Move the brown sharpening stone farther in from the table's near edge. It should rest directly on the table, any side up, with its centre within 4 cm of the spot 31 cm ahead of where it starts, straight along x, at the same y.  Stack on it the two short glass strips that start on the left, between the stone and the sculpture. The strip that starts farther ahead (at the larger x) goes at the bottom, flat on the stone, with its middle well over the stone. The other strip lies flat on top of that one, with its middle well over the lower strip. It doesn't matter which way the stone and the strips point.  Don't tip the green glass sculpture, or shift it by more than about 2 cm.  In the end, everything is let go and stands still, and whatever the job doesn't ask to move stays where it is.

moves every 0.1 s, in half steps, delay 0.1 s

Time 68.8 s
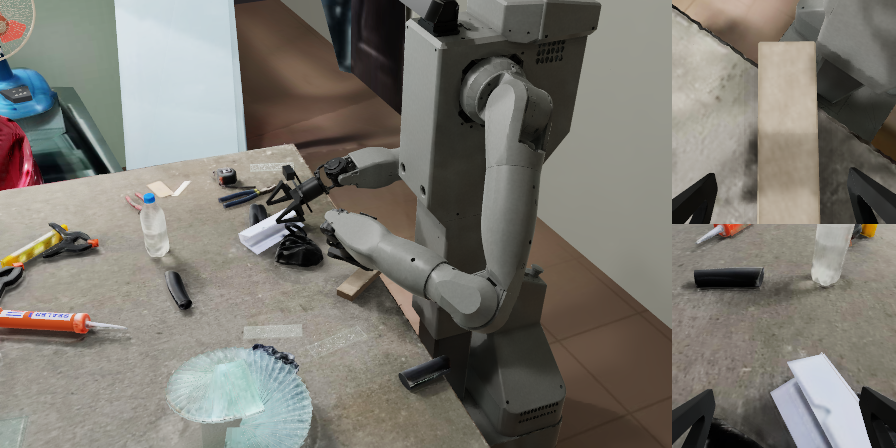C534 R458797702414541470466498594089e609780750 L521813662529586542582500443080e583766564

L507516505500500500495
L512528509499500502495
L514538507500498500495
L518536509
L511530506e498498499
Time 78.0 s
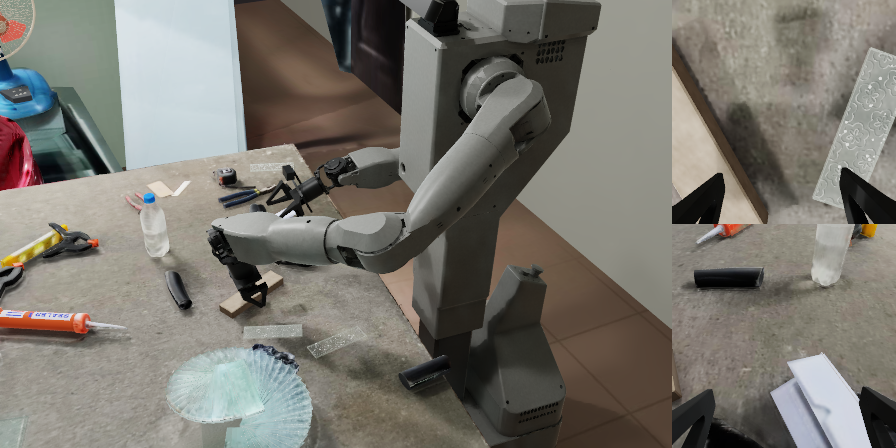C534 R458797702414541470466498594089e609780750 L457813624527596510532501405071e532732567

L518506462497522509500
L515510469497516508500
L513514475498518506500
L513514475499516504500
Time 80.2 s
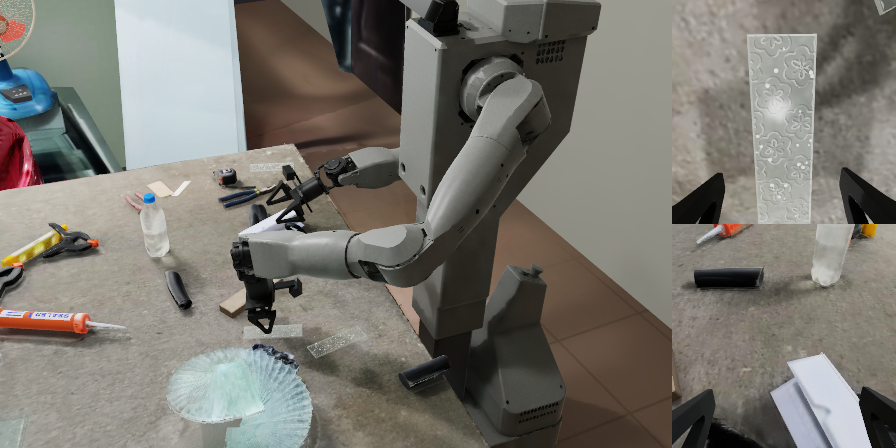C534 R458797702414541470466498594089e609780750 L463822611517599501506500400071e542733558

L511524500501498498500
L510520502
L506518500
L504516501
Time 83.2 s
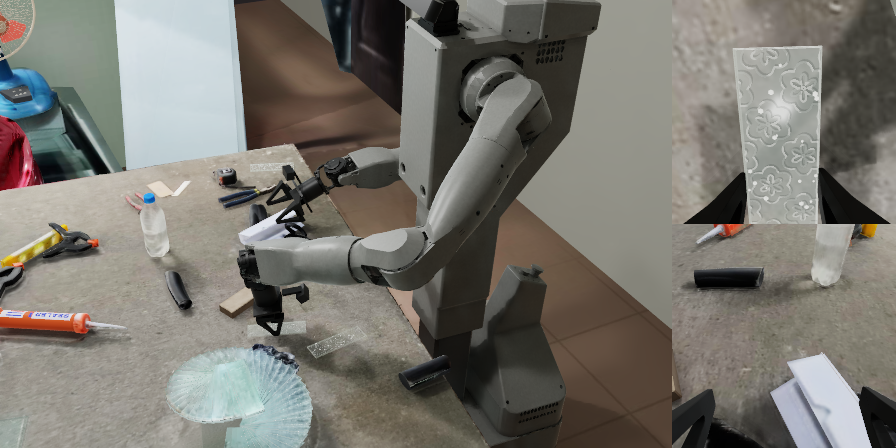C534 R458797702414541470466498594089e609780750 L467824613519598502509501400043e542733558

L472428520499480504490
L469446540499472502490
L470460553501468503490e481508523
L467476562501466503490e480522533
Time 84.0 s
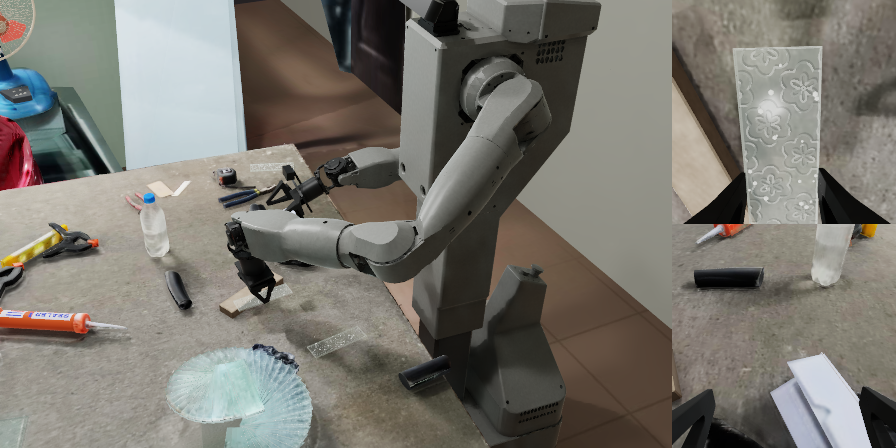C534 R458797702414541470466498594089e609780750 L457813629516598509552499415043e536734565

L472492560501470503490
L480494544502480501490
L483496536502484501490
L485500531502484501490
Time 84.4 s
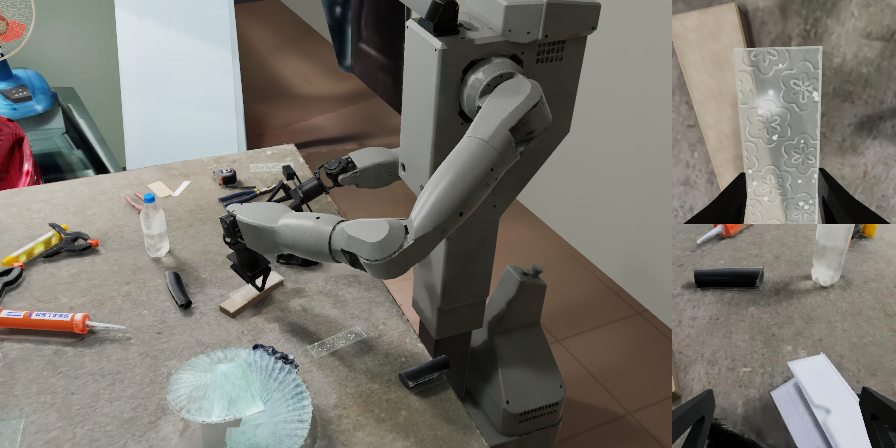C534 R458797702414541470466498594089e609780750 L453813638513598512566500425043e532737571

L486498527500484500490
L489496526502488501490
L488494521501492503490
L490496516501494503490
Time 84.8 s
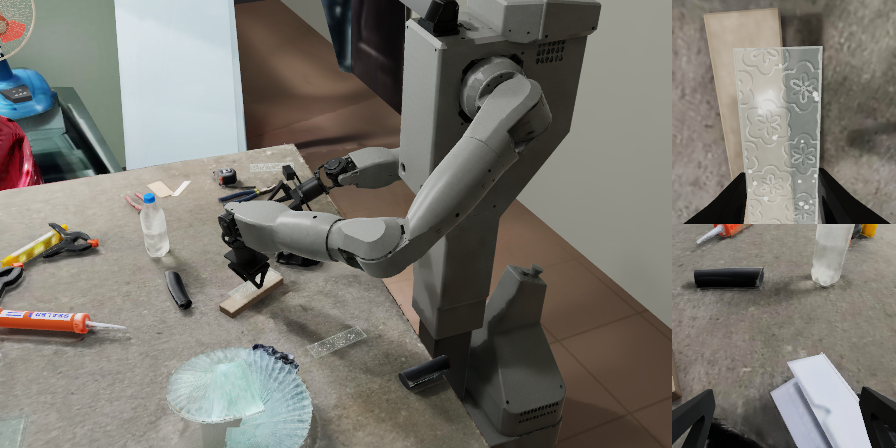C534 R458797702414541470466498594089e609780750 L452813642513598513573500431043e531738574

L490498516501492503490
L490498516502492501490
L489498517500492500490
L491496514
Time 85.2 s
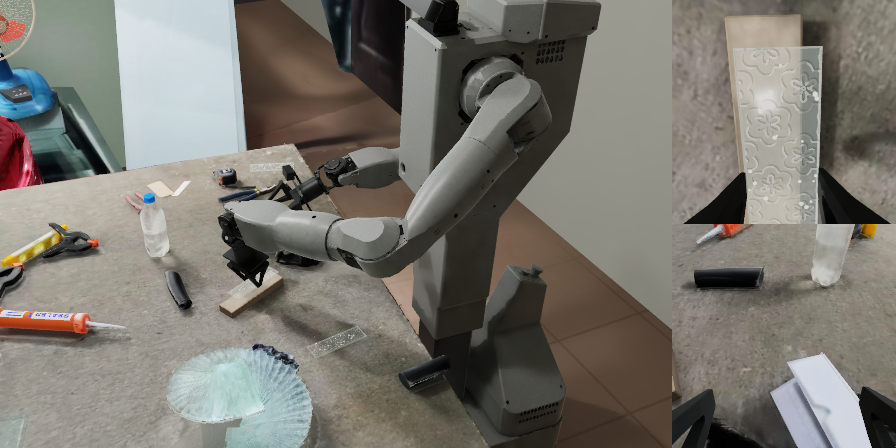C534 R458797702414541470466498594089e609780750 L450815644512598513577499436043e530739575

L494494511
L494492504
L495492502
L496494501
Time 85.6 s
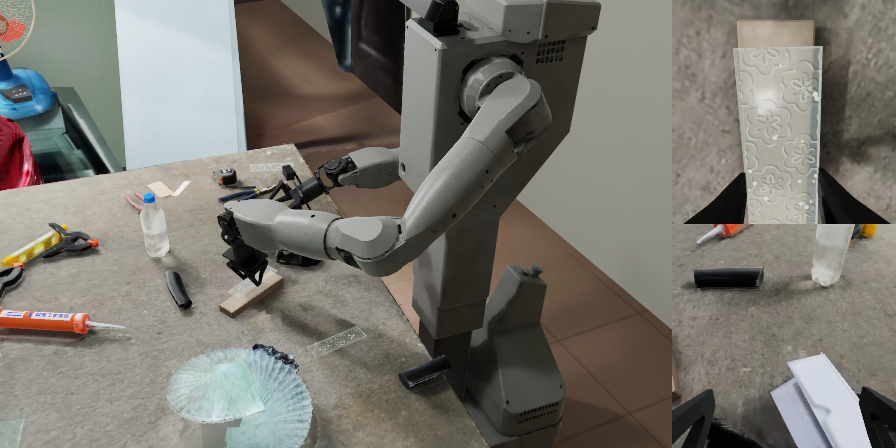C534 R458797702414541470466498594089e609780750 L450815645512598513577499436043e530740576

L497496501
L497496501
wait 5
L498512499502502501490
L496522499
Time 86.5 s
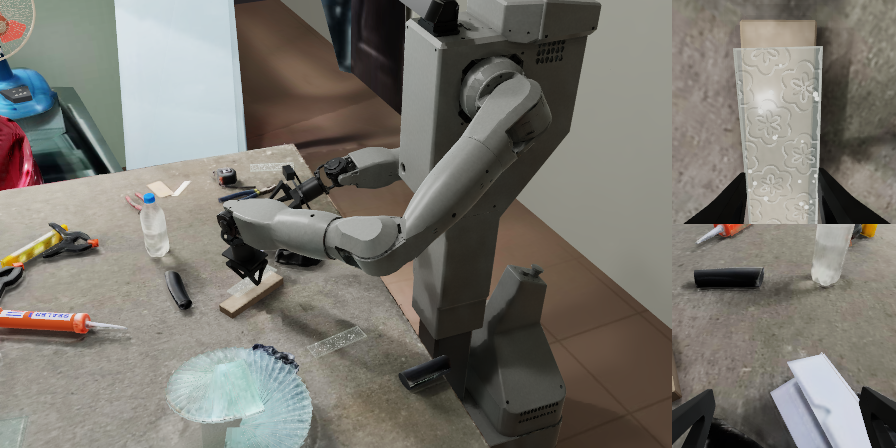C534 R458797702414541470466498594089e609780750 L449814646511598514577500436043e530739577

L496526499500504500490
L500524500
L501524503
L501520503
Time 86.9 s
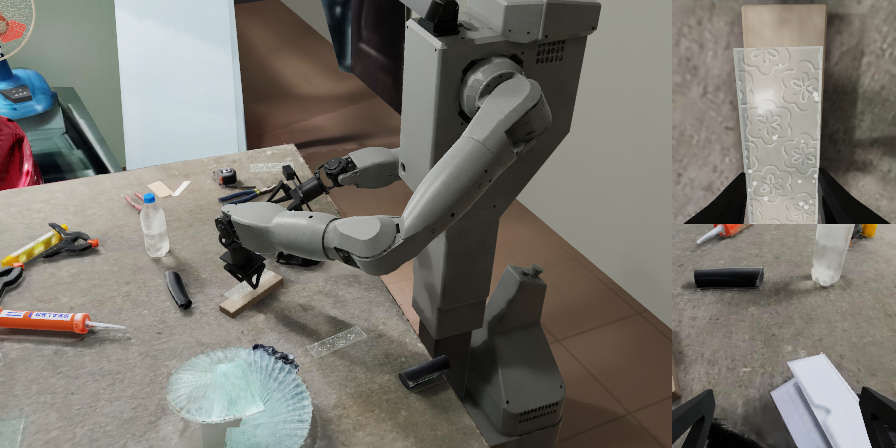C534 R458797702414541470466498594089e609780750 L448818646511598514576501435043e529740578

L502516501
L503516499
L503516499
L503512499
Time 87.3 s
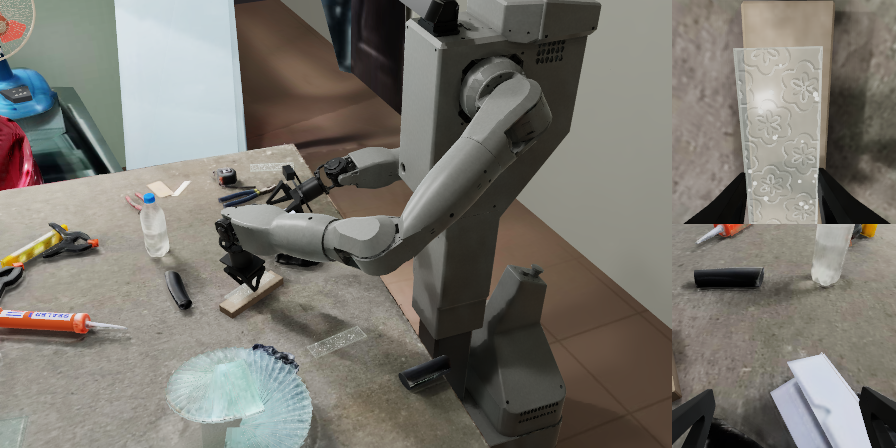C534 R458797702414541470466498594089e609780750 L448820645511598514576501435043e529741579

L504510499
L502506501500502500521
L502504501500502500521
L503504499500502500516
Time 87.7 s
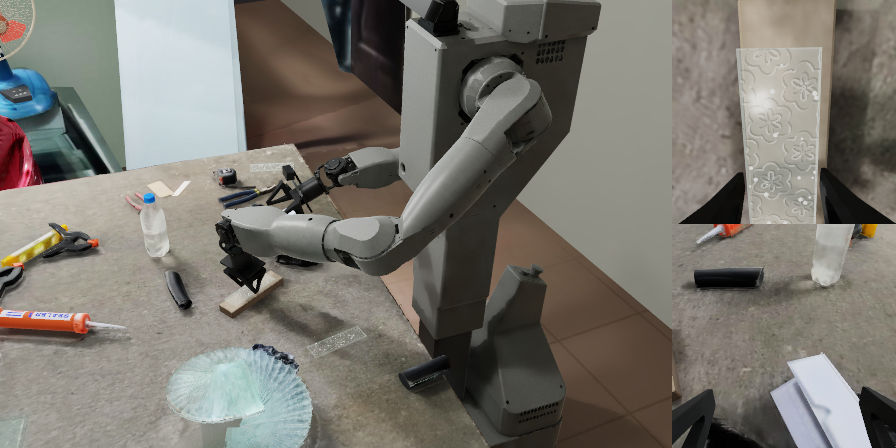C534 R458797702414541470466498594089e609780750 L448821646511598514576501435060e529741579

L503504499
L503504499
L503504499
hold
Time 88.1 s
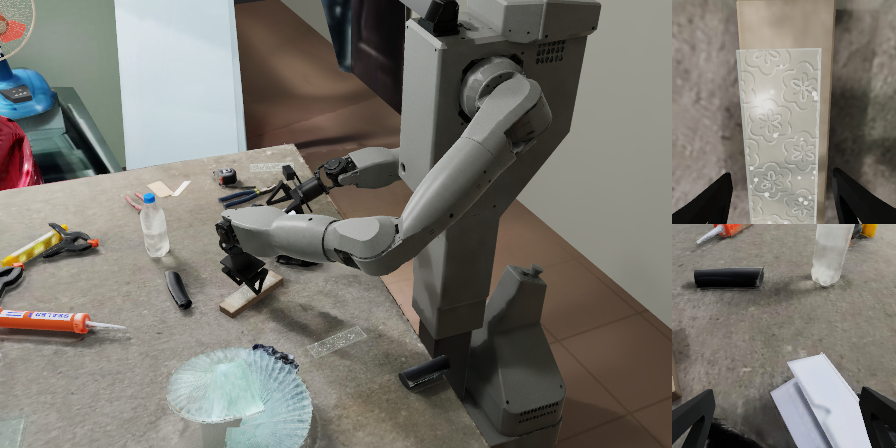C534 R458797702414541470466498594089e609780750 L448821646511598514576501435061e529741579

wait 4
L496486494
L493472489
L500460477501502498500
L507450469503504497500
L525462454505506498500
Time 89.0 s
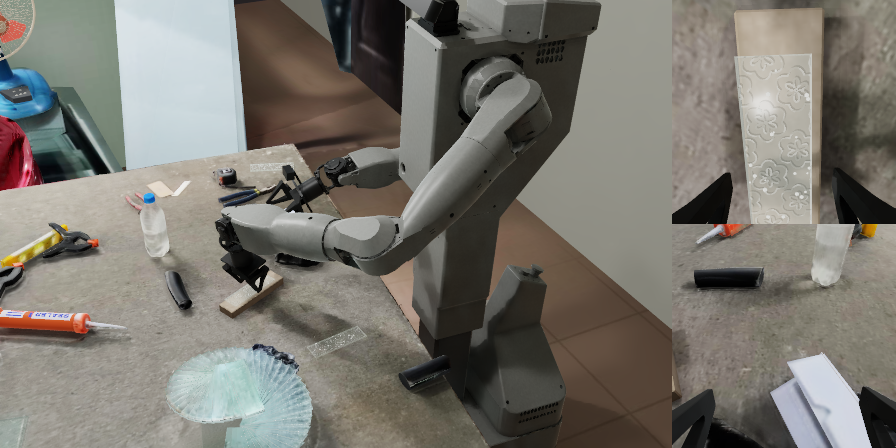C534 R458797702414541470466498594089e609780750 L449816645513598515574500433061e530740576

L541480447506506496500
L551494446506506494500
L558502451505506491500
L558502457505506491500
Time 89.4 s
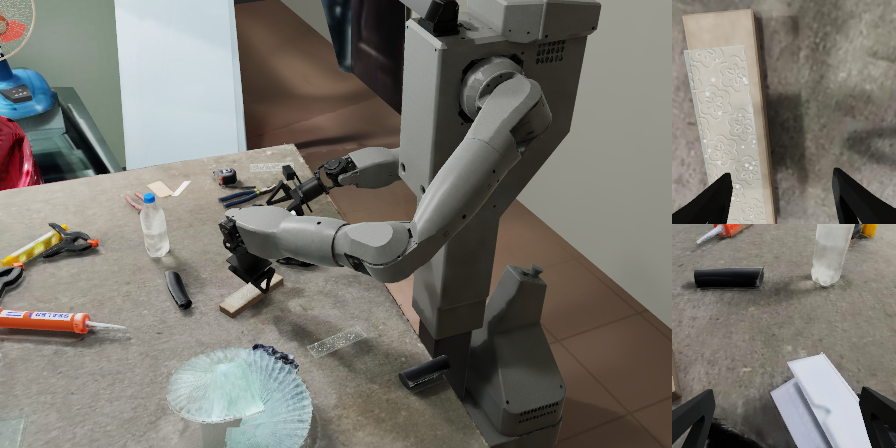C534 R458797702414541470466498594089e609780750 L457813635517597518571501429061e536738567

L558498457507506492500
L556498456506508494505
L557498453505508493505
L556498452505506491500
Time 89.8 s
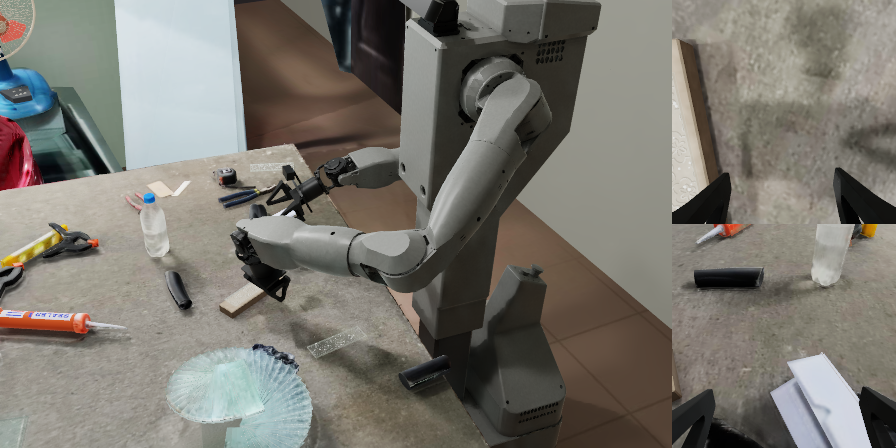C534 R458797702414541470466498594089e609780750 L468813628522595521566501425065e544737559

L557498455505506491500
L559500455505506491500
L559500455505508491500
L558500457505508491500
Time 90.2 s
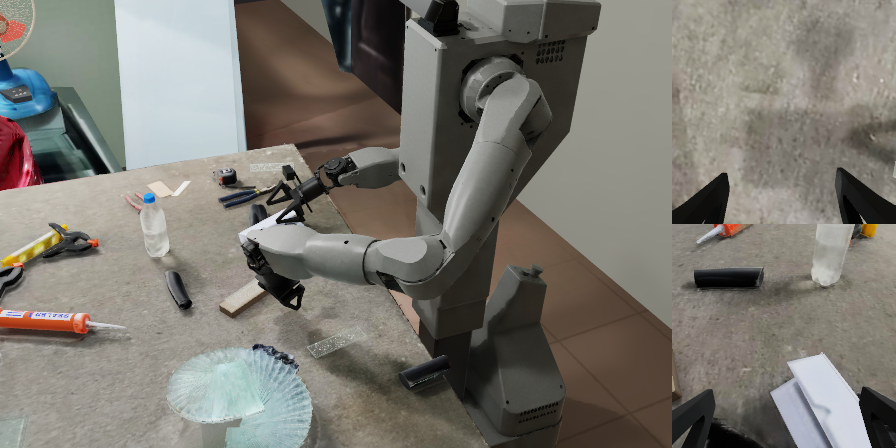C534 R458797702414541470466498594089e609780750 L479812620529593524562501422065e552735552

L556498456505508493500e537476462
L556500456505506493500e537474462
L555502454505506493500
L544504454506506494505
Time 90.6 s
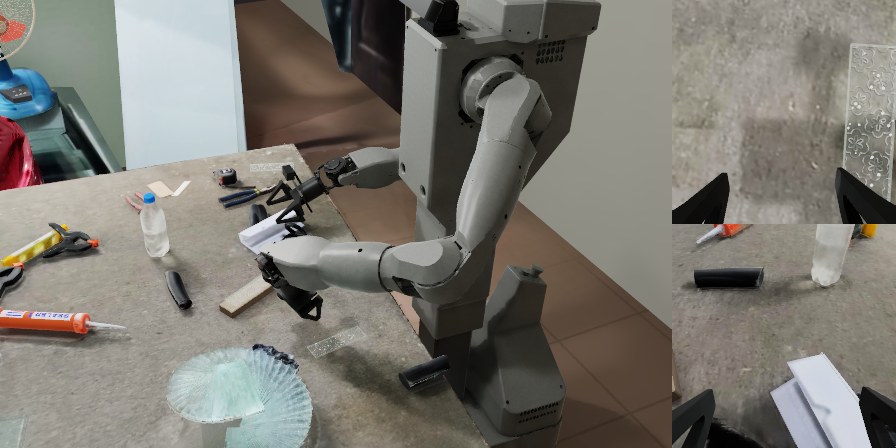C534 R458797702414541470466498594089e609780750 L491814612536590525557500418065e559733546

L540510459505506493505
L529510472502504494500
L529514479
L523512483501502496500
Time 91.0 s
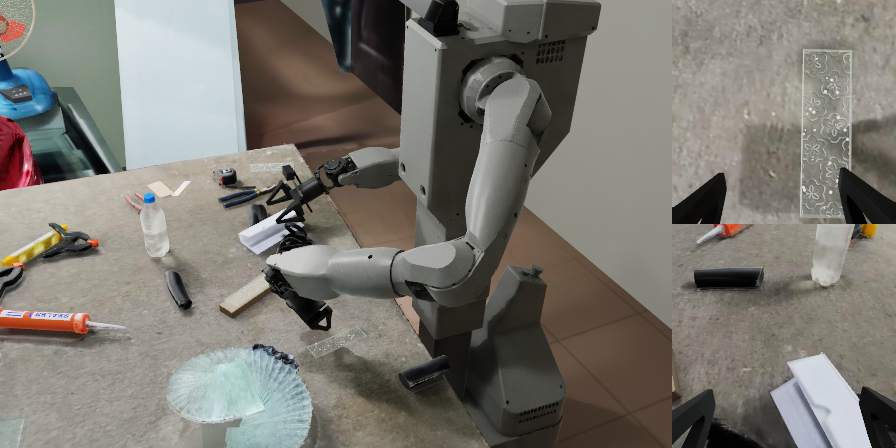C534 R458797702414541470466498594089e609780750 L496816607539588526554500416069e564732543

L522512480501502496500
L519510483
L513506488501502498500
L510506489
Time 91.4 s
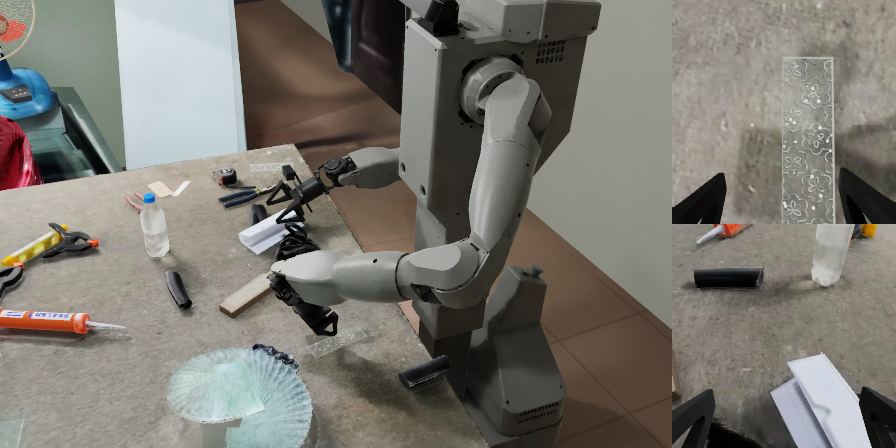C534 R458797702414541470466498594089e609780750 L500817604541588526553500415069e566732542

L510506491501502498500
L512506490
L513506488501500496500
L510504491
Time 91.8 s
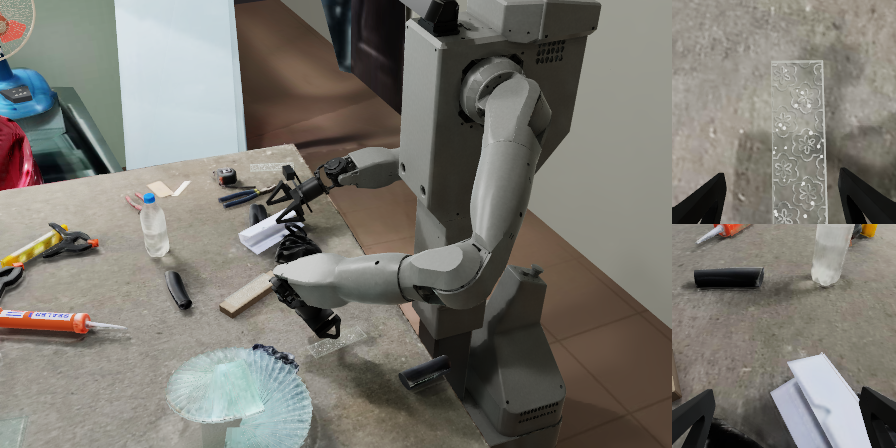C534 R458797702414541470466498594089e609780750 L502819603542587526551501414069e567732541

L504502495
hold
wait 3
L511512498
L520524499
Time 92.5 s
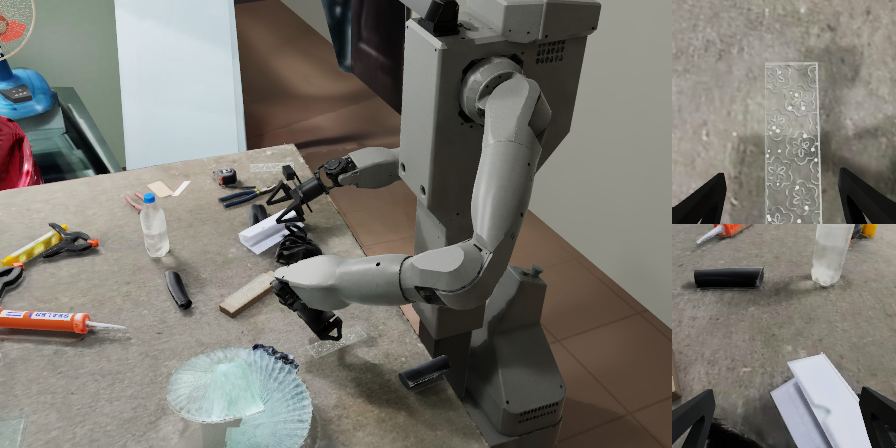C534 R458797702414541470466498594089e609780750 L502819603543587526552501414069e568732541

L518520498
L516522502500498500500
L508520501
L506518500
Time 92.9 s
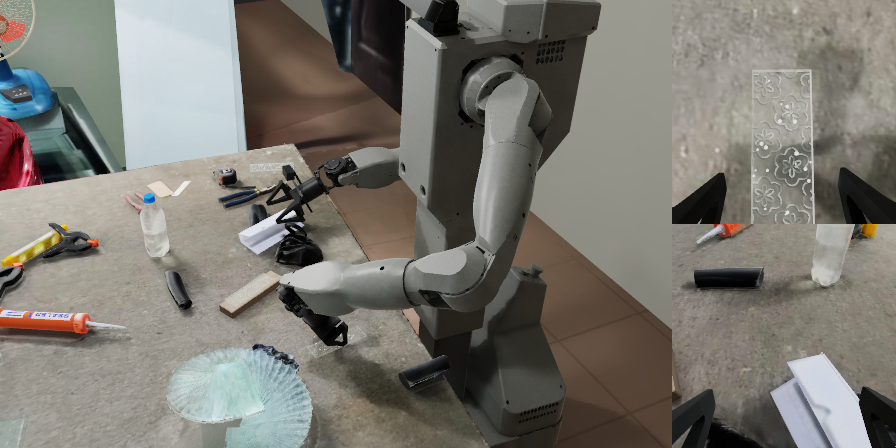C534 R458797702414541470466498594089e609780750 L506824602542587527552501415069e570733541

L506514500
L502512501
L500510500
L499510502
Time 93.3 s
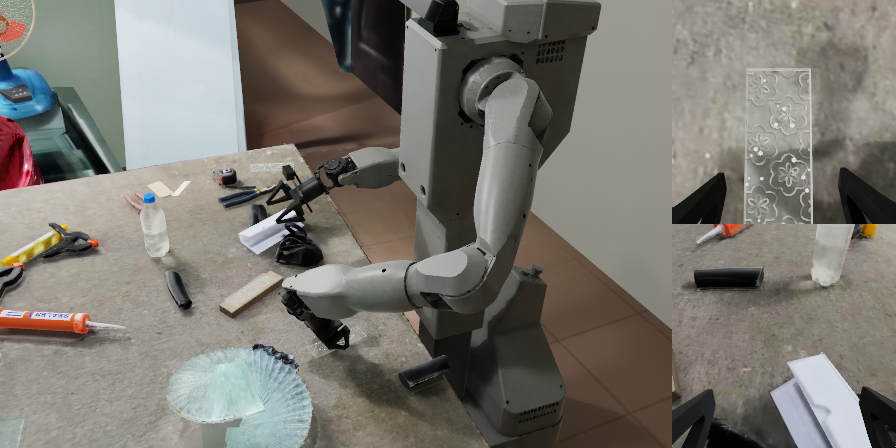C534 R458797702414541470466498594089e609780750 L507826602542587527553500415069e571734541

L499510502e504514506
L501510503e504516508
L503512503
L503512503
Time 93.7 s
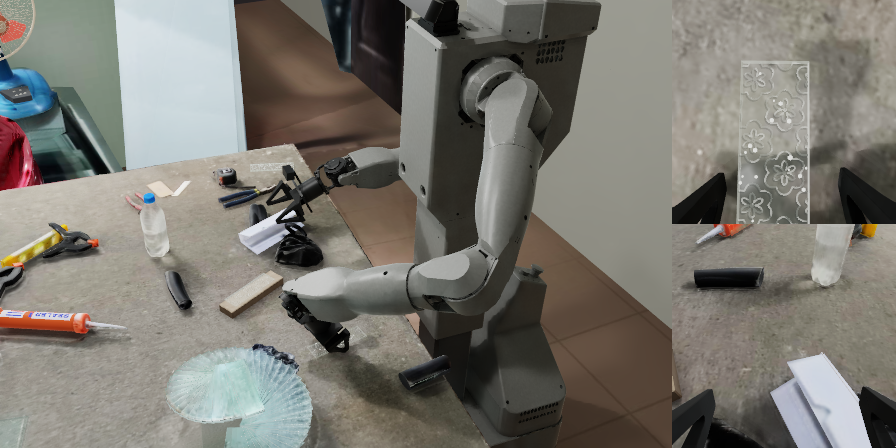C534 R458797702414541470466498594089e609780750 L506827601542587527553501416069e572736542

L504512501
L504512499
L504512499498500499462
L504512499498500499462
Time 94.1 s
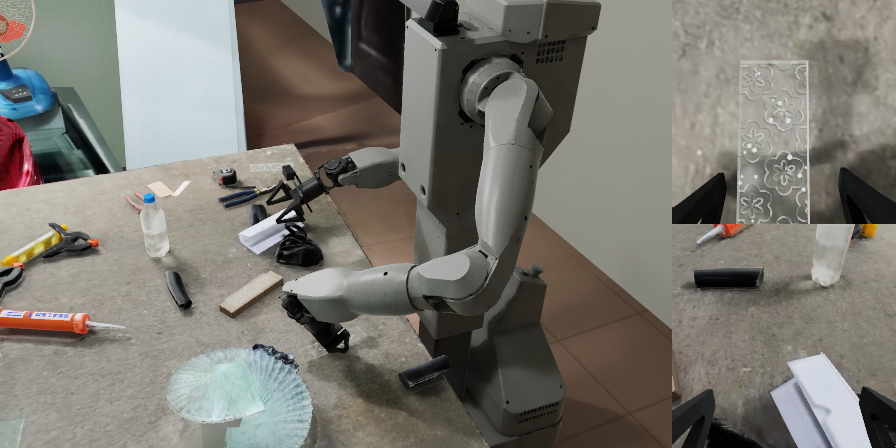C534 R458797702414541470466498594089e609780750 L506827602541587529553503415057e572736542

L505510498497500497475
L510510495497502497489
L508508496496502499489
L508508496496500499489
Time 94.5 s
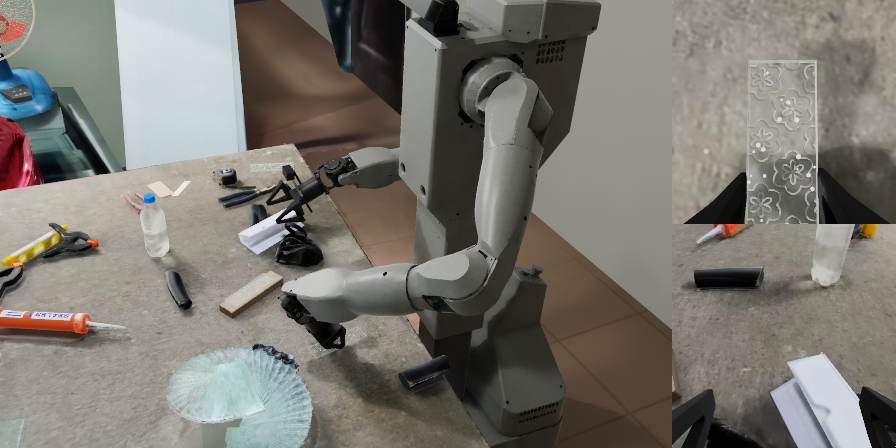C534 R458797702414541470466498594089e609780750 L506827602541586529554503416043e572736542

L508508496
L508508496
L507508498
L507508498
L507508498
L508508496
L507508498
L507508498
L504492499
L503476499
L497456503
L488438510
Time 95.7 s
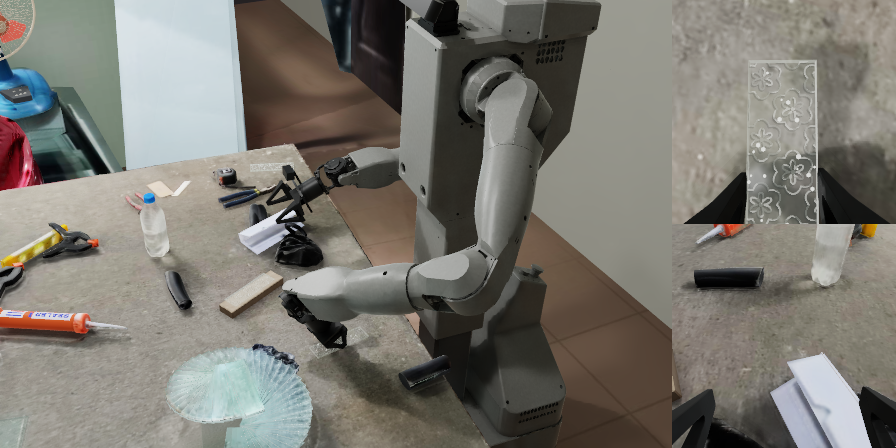C534 R458797702414541470466498594089e609780750 L508826603544586527553499415043e571735542

L469430514501494503490
L459432519501492504490
L451448529501490503490
L448460539501490503490
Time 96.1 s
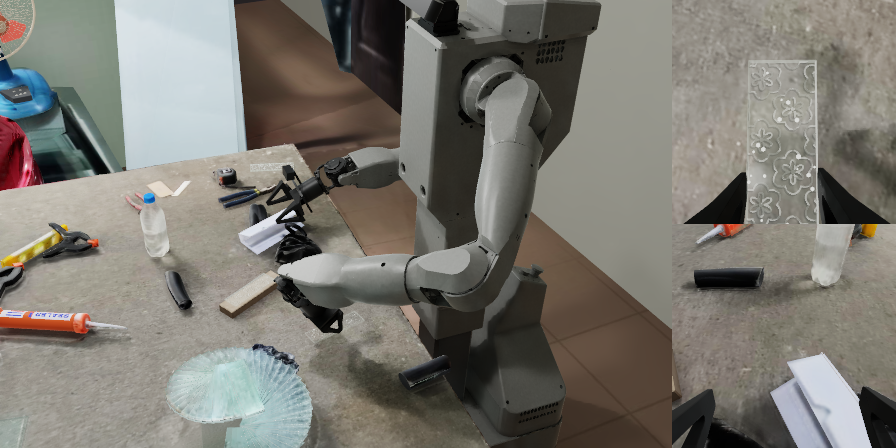C534 R458797702414541470466498594089e609780750 L503814605542586529557500418043e569732541

L443476545501490503490
L439484552501490503490e442496524
L439490552502490501490e441496528
L434488546501490503490
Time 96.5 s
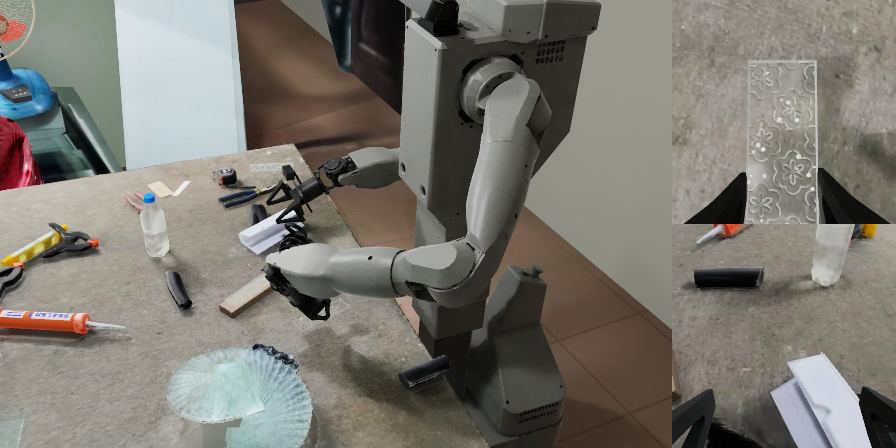C534 R458797702414541470466498594089e609780750 L494813613540586531563499422043e561732545

L432488548501488503490
L435488551501488503490
L439490552502488501490
L438490554504488501490
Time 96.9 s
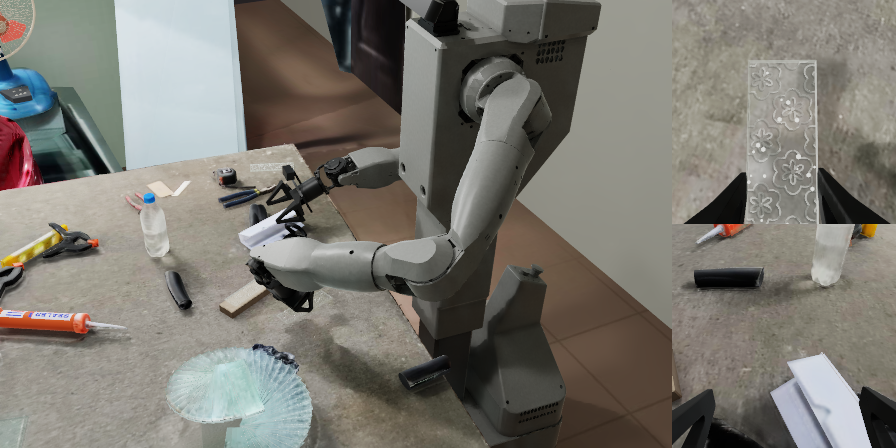C534 R458797702414541470466498594089e609780750 L483812621537586534569499428043e552734550

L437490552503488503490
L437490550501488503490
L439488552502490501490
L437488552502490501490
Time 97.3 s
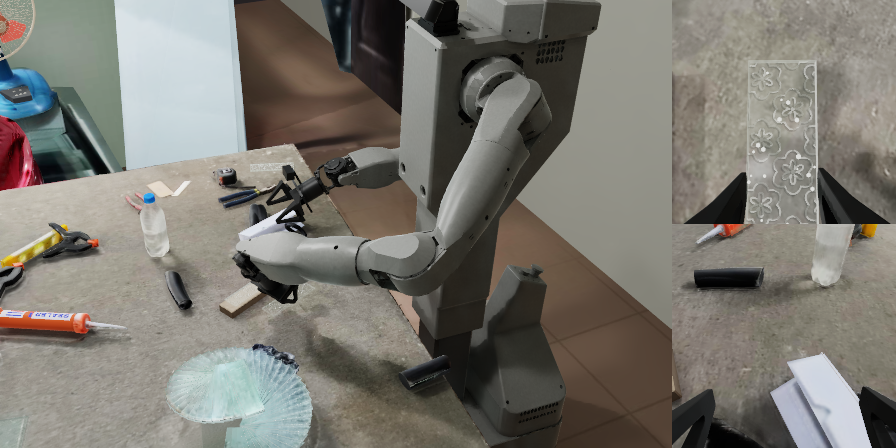C534 R458797702414541470466498594089e609780750 L473813629534586537575499434043e545736558

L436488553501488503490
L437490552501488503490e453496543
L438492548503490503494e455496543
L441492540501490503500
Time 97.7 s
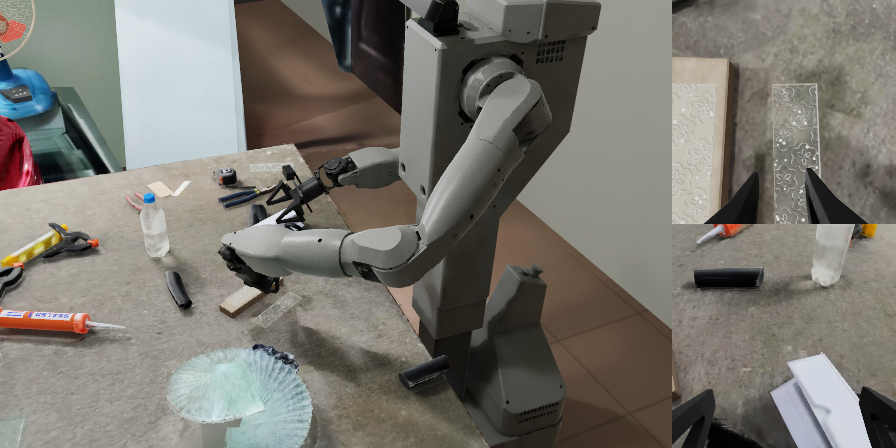C534 R458797702414541470466498594089e609780750 L462813637531586540580499439029e537737565

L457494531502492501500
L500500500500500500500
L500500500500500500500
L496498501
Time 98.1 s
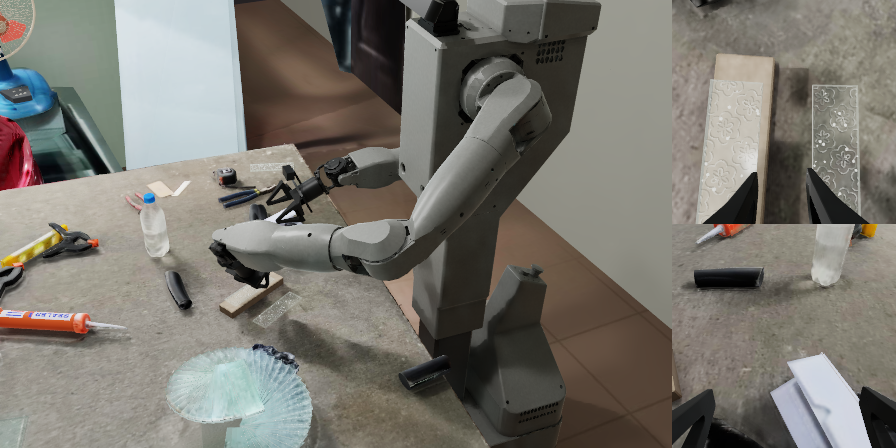C534 R458797702414541470466498594089e609780750 L458812641530586541581500441030e533737569

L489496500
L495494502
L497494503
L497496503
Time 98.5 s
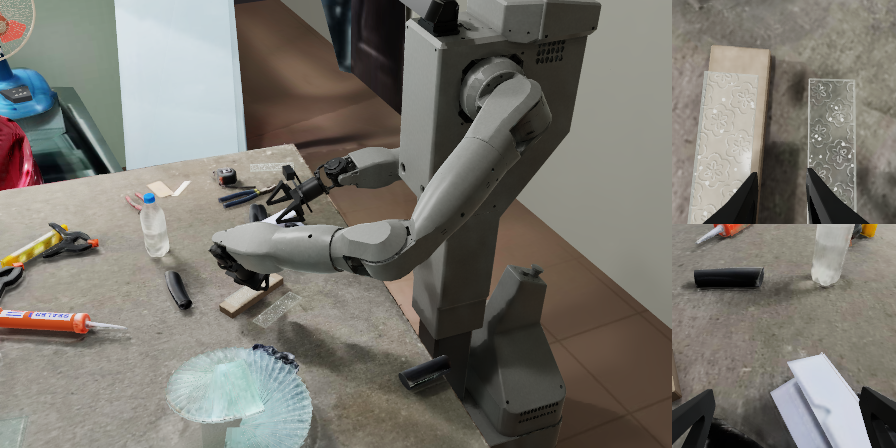C534 R458797702414541470466498594089e609780750 L457813639530587540582499442030e534737569

L509500493502500501513
L522506480502502501513
L526512475502502501520
L525518466500500500514
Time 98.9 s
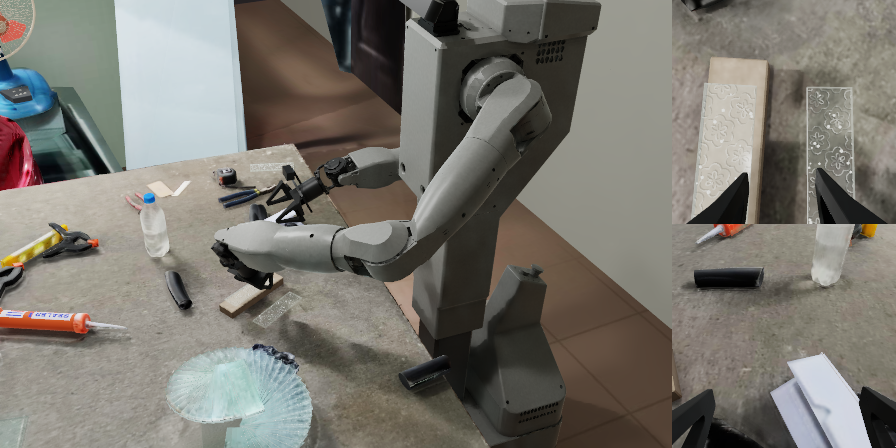C534 R458797702414541470466498594089e609780750 L460813639530586541580501440047e535737567

L521520471500500500508
L518516479
L512510490
L508510495500502500513
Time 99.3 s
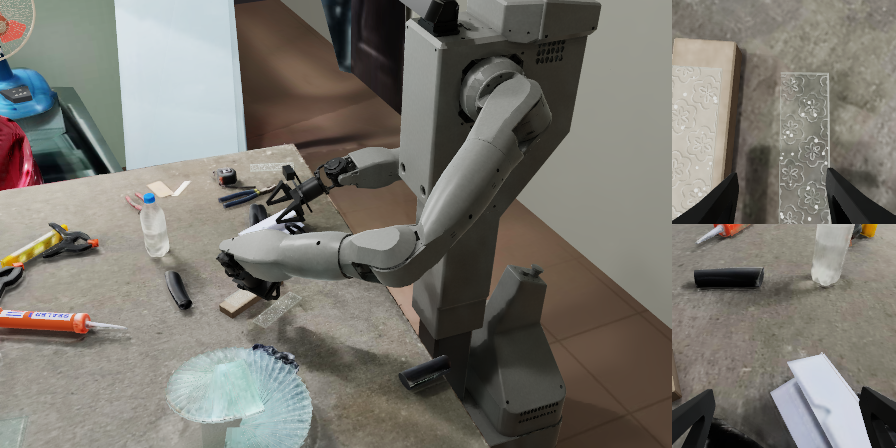C534 R458797702414541470466498594089e609780750 L463816634530586541581500441054e538737564

L509510493499502502513
L510514491500500500508
L513514488
L510512491
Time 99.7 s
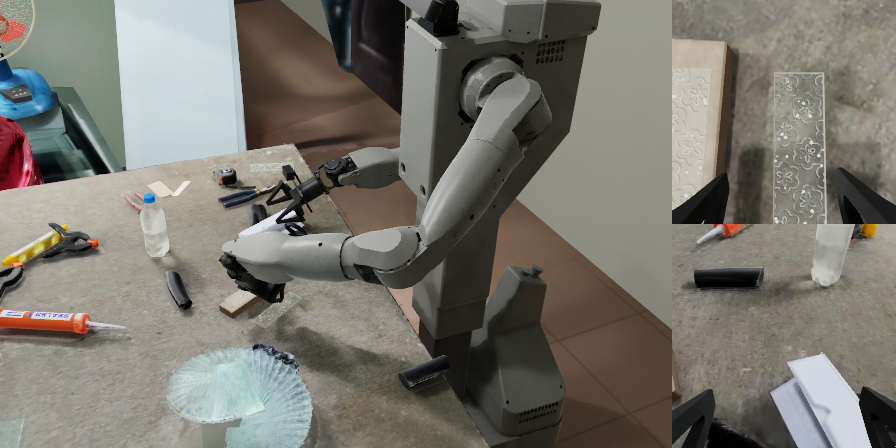C534 R458797702414541470466498594089e609780750 L464817634530586541580501440066e539738564

L506508494
L503504497
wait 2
L501502496
hold
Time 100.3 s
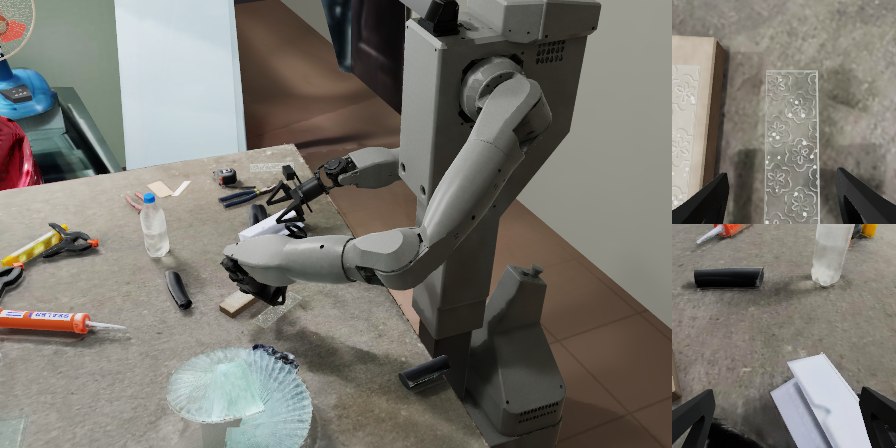C534 R458797702414541470466498594089e609780750 L465818633530586541580500441066e540738563

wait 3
L508514503
L511528504
L512524502
L511524504
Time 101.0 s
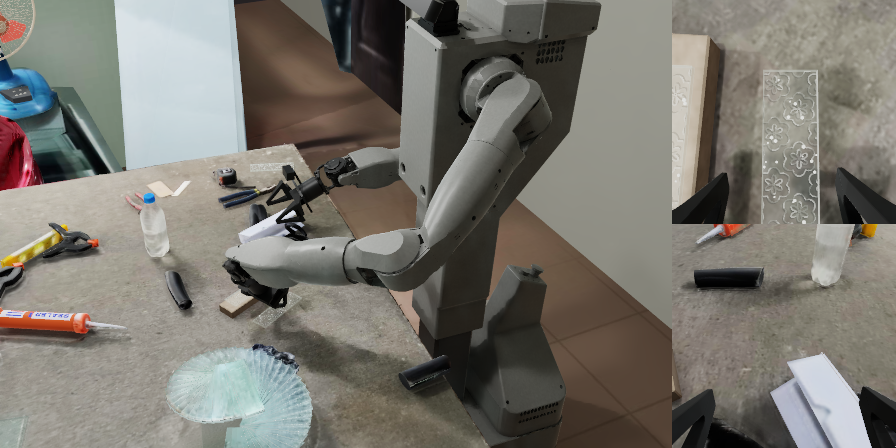C534 R458797702414541470466498594089e609780750 L467822633530586541580500440066e541739563

L505520504
L503518503
L501512504
L501512504
